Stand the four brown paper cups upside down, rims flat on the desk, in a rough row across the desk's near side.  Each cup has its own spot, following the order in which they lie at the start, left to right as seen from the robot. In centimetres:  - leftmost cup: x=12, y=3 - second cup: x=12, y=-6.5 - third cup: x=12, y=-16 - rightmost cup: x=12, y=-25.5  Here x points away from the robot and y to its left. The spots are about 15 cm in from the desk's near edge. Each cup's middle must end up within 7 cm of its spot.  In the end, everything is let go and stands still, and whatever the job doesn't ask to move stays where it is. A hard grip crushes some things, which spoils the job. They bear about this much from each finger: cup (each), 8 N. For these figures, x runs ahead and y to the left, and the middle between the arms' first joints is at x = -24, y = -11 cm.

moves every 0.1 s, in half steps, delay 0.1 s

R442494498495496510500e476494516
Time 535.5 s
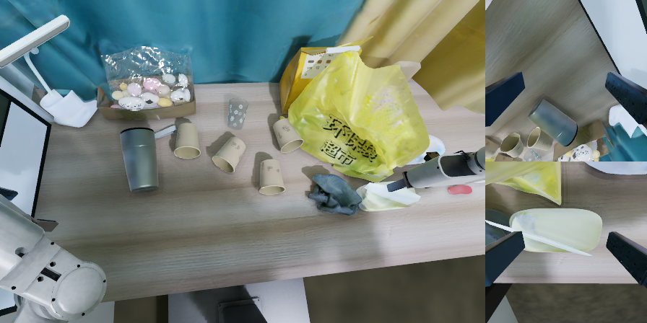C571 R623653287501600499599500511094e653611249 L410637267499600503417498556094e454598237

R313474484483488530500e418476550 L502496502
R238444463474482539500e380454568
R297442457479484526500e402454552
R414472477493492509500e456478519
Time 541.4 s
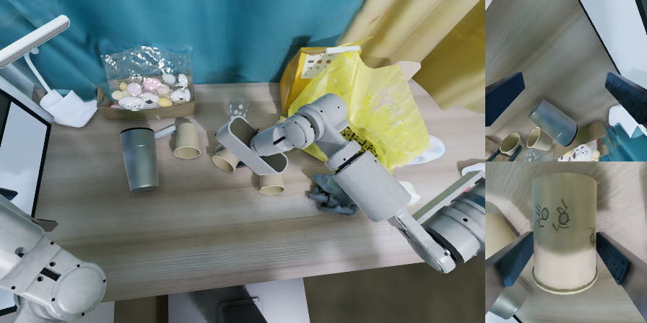C571 R506672311468593518578537450066e584595251 L410637267499600502417498556094e454598237

hold
R502496498
R504490498
R506484499
R510478499
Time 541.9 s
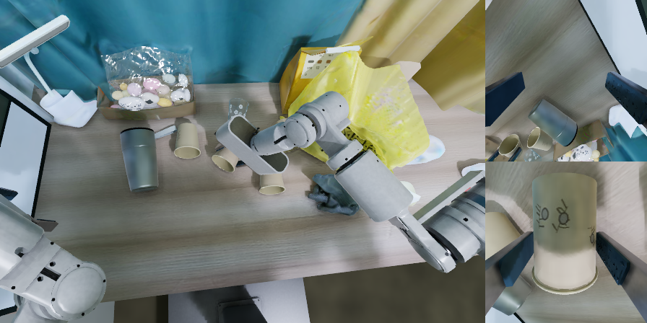C571 R506669311467593519578538450066e585596252 L410637267499600502417498556094e454598237

R510478497
R506488499
hold
hold
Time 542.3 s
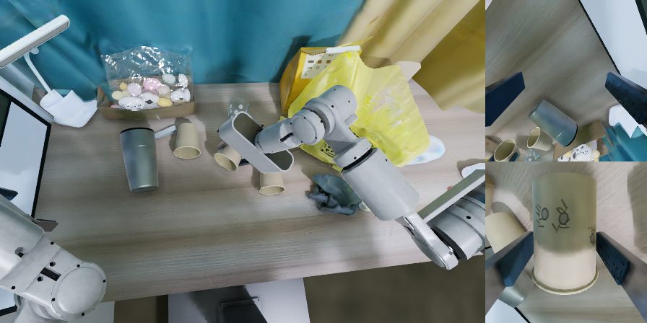C571 R508666310467593519578538450066e587596252 L410637267499600502417498556094e454598237

hold
R502502502502500498500e502502500
R505502507507498495500e502502500
R511500513513496491500e504504500
R516498520522496486500e506506501
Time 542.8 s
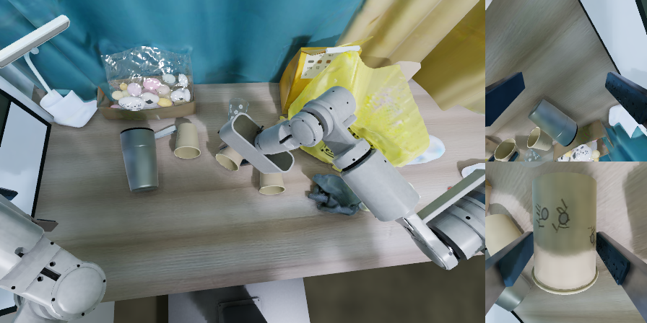C571 R509667311470593521580537452066e587597252 L410637267499600502417498556094e454598237

R520496524528494481500e508504501
R517492528534490479500e508504501
R513486530538488480500e510506501
R509480525542484478500e512506501
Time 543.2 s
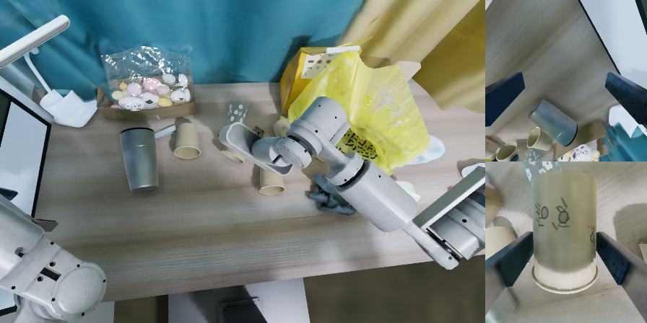C571 R513666316481589540587535465066e588598252 L410637267499600502417498556094e454598237

R502474520546482479500e514504503
R493470511548478481500e514502503
R484468500548474483500e517502506
R477470488548470487500e517500506
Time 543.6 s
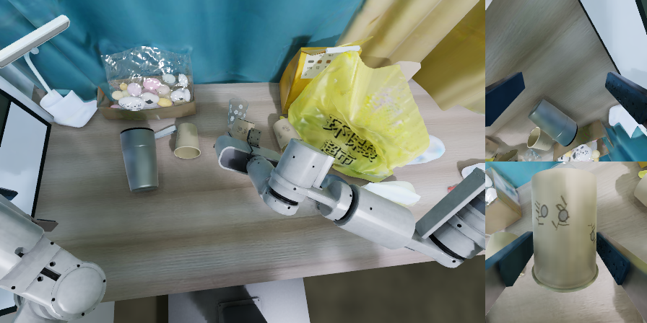C571 R512659320485570570596528493066e592598253 L410637267499600502417498556094e454598237

R471472473545466489500e517500508
R466478456543464488500e513498507
R466488442539462492500e513496507
R469498428533460493500e515494510
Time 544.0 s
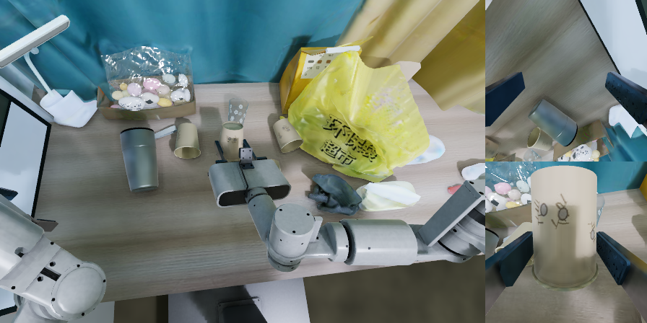C571 R505654311468546583595518527066e595598255 L410637267499600502417498556094e454598237

R476508419529458493500e515492510
R483518414523458492500e513492509
R491524411519460494500e511490509
R501528414515464495500e509490509
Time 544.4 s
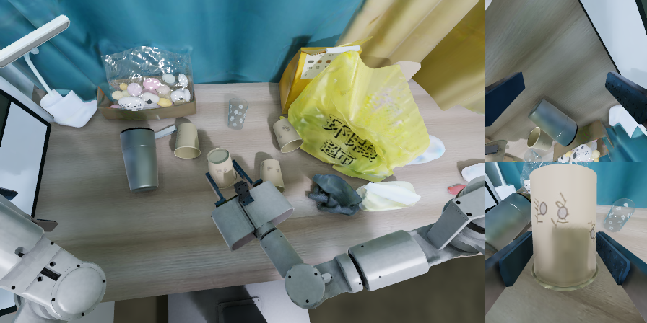C571 R501657292444534576582507557066e598597257 L410637267499600502417498556094e454598237

R508530420509468493500e509492509
R511528431505472494500e509492507
R514524445504478496500e505492507
R512520459502484496500e504494504
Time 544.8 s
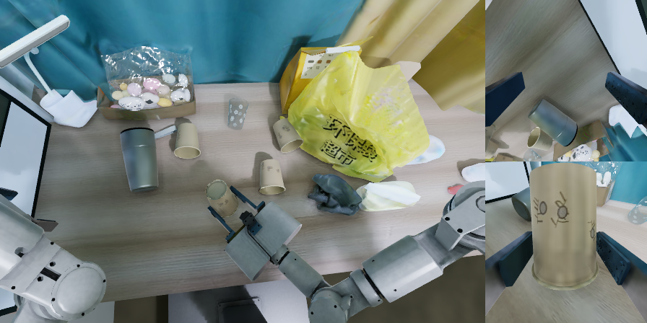C571 R502663278432532566570501572066e600595258 L410637267499600502417498556094e454598237

R506512477500490498500e504496502
R503502492e502498502
hold
hold
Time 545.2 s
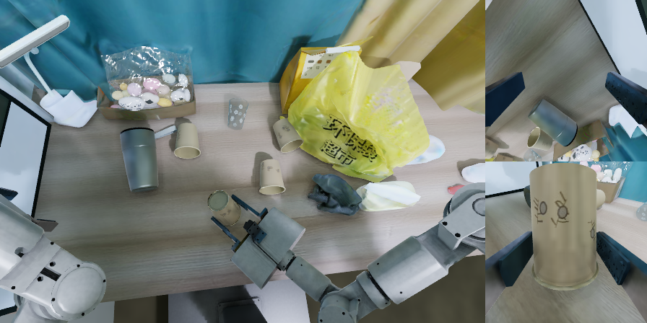C571 R503664274428533561565500576066e600595259 L410637267499600502417498556094e454598237

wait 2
R502512496500500500509
R507522493
R507522493e529540491
R509520491e537544490
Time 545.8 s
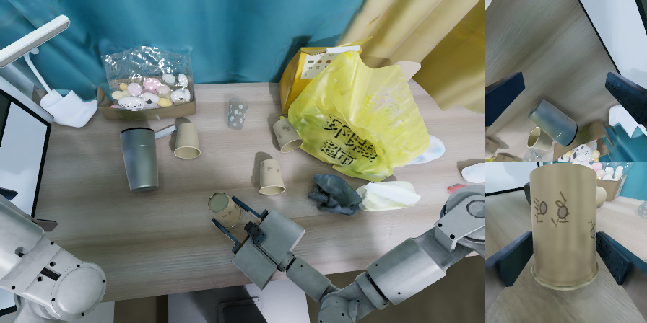C571 R504667273428533561565500576066e601597258 L410637267499600503417498556094e454598237

R515522490
R513520489
R511516489
R513514491e529532489
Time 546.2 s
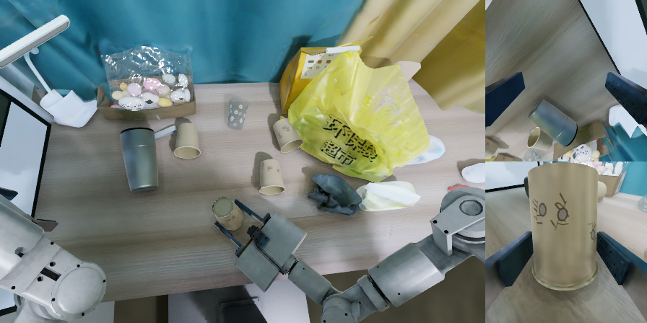C571 R507670271428532561565500576067e607604256 L410637267499600503417498556094e454598237

R509512493e533532489
R508512497
R504506498500500500514
R500500500500500498512
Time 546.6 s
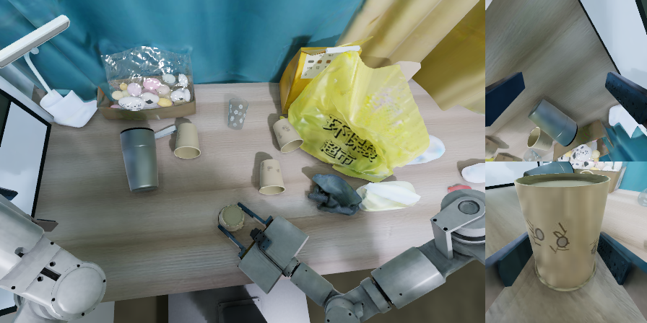C571 R508673270428532562565500576075e610608255 L410637267499600503417498556094e454598237

hold
hold
hold
hold
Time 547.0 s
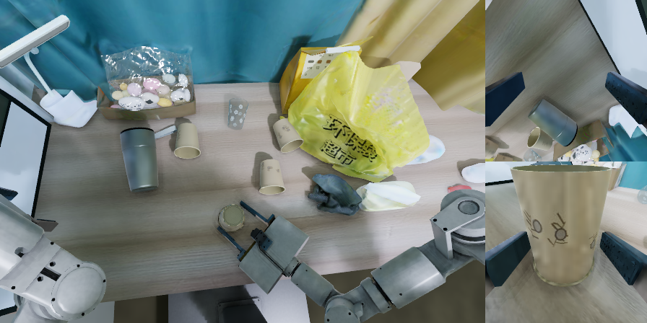C571 R509673270429533562565499576079e610606255 L410637267499600503417498556094e454598237

R498490502495500493500
R494480503489500489500
R493474507489500487500e502460520
R493474507489500487500e504460521
R498484504493500493500
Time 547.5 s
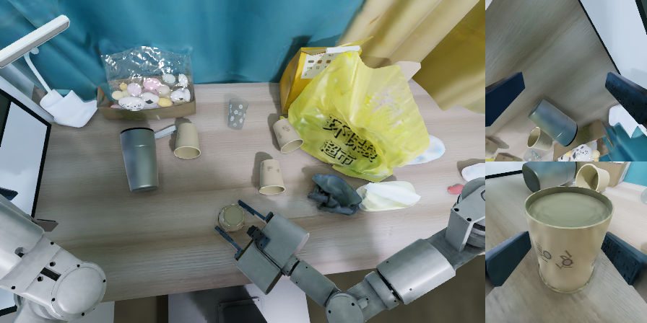C571 R507670270432544558565499576079e609600258 L410637267499600503417498556094e454598237

R498482504493500491500
R495478506489500487500
R493472509489500487500e494454515
R491474505487500487500e495456512
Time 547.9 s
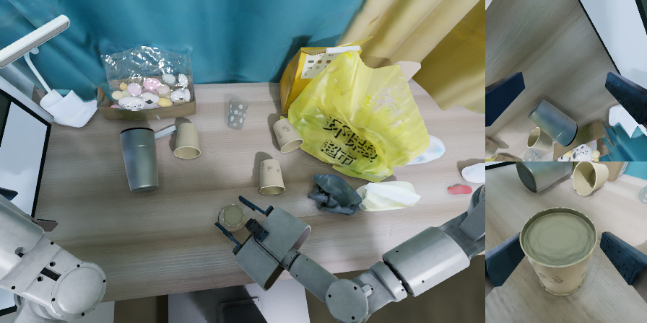C571 R507665271436553555565499576079e608591262 L410637267499600503417498556094e454598237

R496484502491502493500
R496482504493500493500
R496478504489500487500
R493472507489500487500
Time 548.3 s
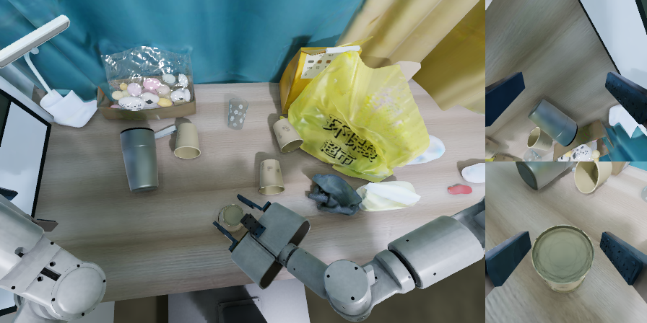C571 R506662272441563551565500576079e607583264 L410637267499600503417498556094e454598237

R493474505487500487500e493462505
R496484504493500491500e500488502
R498494500
hold
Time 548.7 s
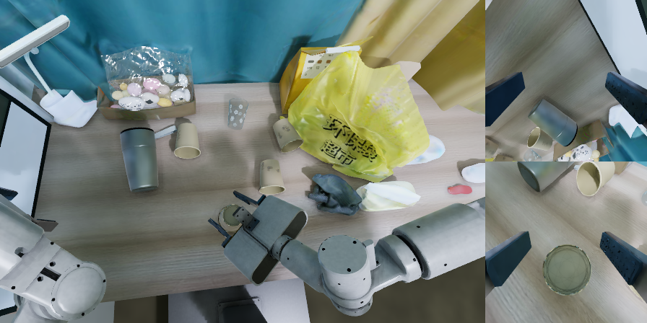C571 R504656273445569546564500577079e605576265 L410637267499600503417498556094e454598237

hold
hold
R503500508498504500500e500502500
R516502536496514496500e504500500
R533504568493526489500e506500501
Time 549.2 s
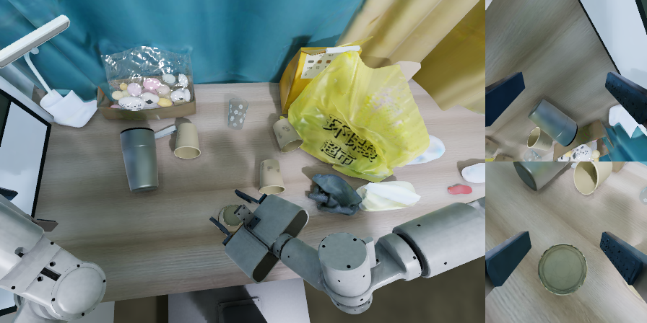C571 R506657276449571548568499573079e605576265 L410637267499600503417498556094e454598237

R551506586487536487500e510500503
R567508591479542486500e514498503
R578508583469544485500e516498504
R582506565461546488500e516498504
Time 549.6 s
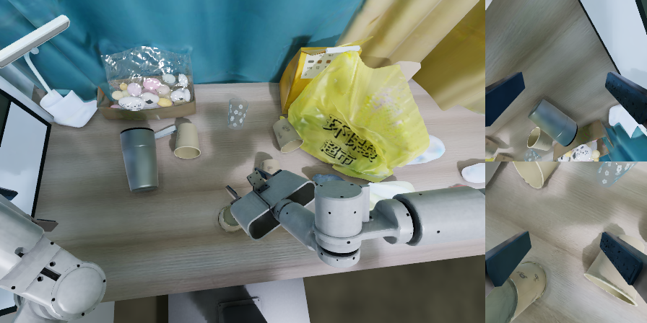C571 R518659293469581549584499554079e607576265 L410637267499600503417498556094e454598237

R578500540455544491500e516496504
R565492517450540497500e516496504
R548484501449534505500e516496504
R531474489451528511500e518496504
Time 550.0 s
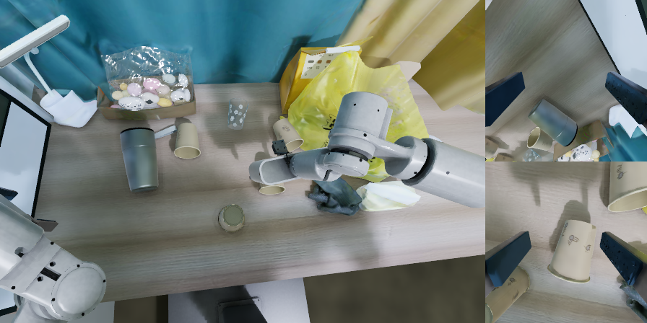C571 R533658300486596524597508524079e610576266 L410637267499600503417498556094e454598237

R516466484454522515500e514496503
R504464484462516518500e512496503
R499468490472512515500e510496503
R499480494485506508500e504498500
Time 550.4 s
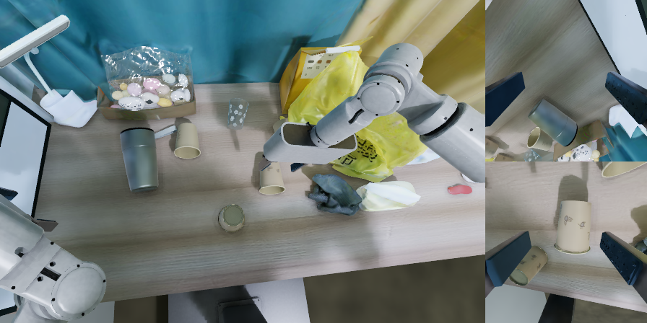C571 R536651297476597494597525503079e613575267 L410637267499600503417498556094e454598237

R498492498494502503500e500500500
hold
hold
hold
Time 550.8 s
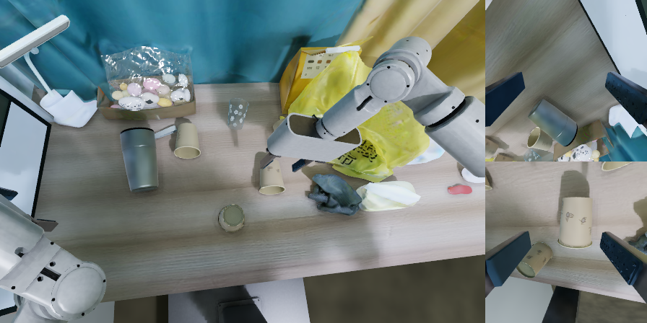C571 R537650297474596492597526501079e614575267 L410637267499600503417498556094e454598237

hold
R502512500
R502524500
R502526502
R504526502500502498500
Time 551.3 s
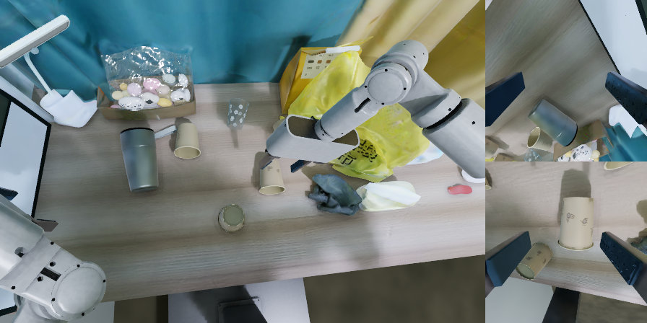C571 R537653298473596492596527501079e614576267 L410637267499600503417498556094e454598237

R504520500
R502520500
R502526502
R504528502498500500500
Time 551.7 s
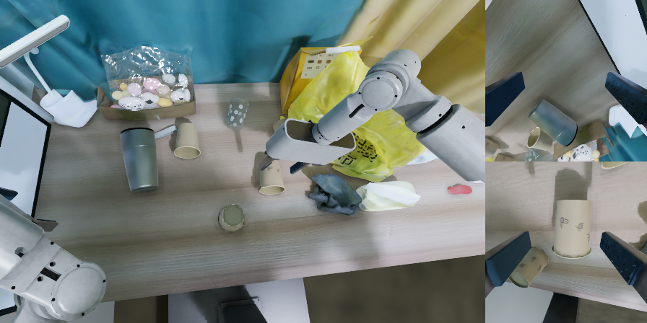C571 R537657298474596492597526500079e613578266 L410637267499600503417498556094e454598237

R504528500
R502520500498502498500
R498520500
R492524497
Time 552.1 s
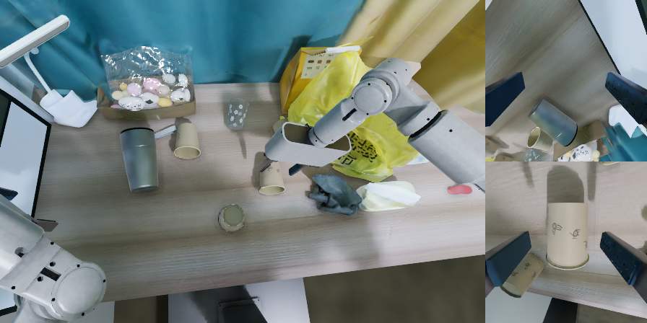C571 R538662298475596491597525499079e612581265 L410637267499600503417498556094e454598237

R492524495
R494522497
R496520498
R494518497
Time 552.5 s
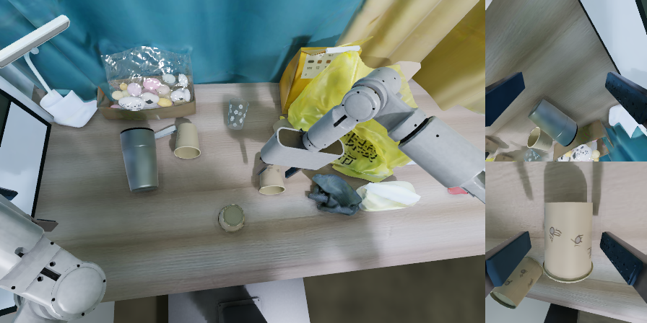C571 R536667298475596491597525499079e610583265 L410637267499600503417498556094e454598237

R496514498
R496514498
R496514498
R496510498
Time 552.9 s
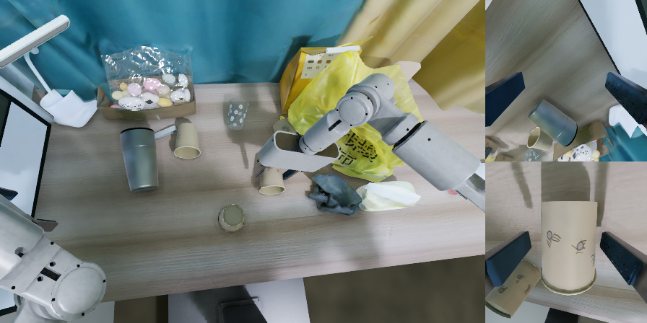C571 R536670297475596491597525499079e609585264 L410637267499600503417498556094e454598237

R498506500
R500506500
R500504500500500500495
R500500500500500500495
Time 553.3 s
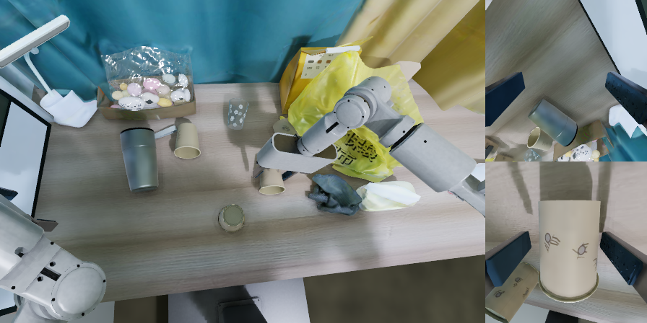C571 R535672297475596491597525499078e608586264 L410637267499600503417498556094e454598237

R500500500500500500495
R500500500500500500495
R500500500500500500495
R500500500502500500495
